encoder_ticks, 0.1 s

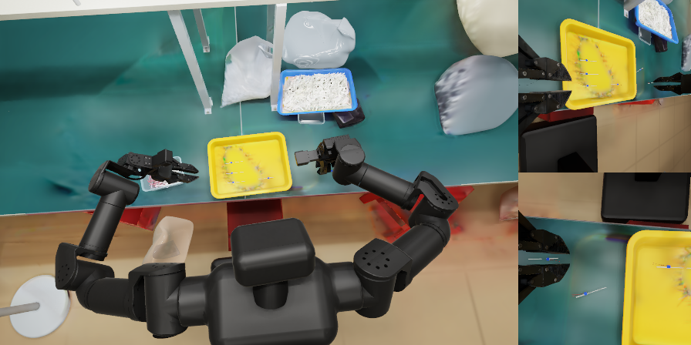R joints -51 -57 71 -113 16 48 76, 419 -247 73, 0 2 -100, 99 11 0, 18. L joints -15 60 -21 -101 15 12 -75, 399 236 151, 0 -71 -71, -100 0 0, 18. Camera 56 14 1231, 30 -2 -96, -7 -100 -1
1471,1398,2859,759,2231,2594,2907,18,1872,2732,1810,897,2221,2188,1198,18

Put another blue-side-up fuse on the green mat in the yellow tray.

1496,1339,2845,811,2206,2493,2866,18,1872,2732,1810,897,2221,2188,1198,19
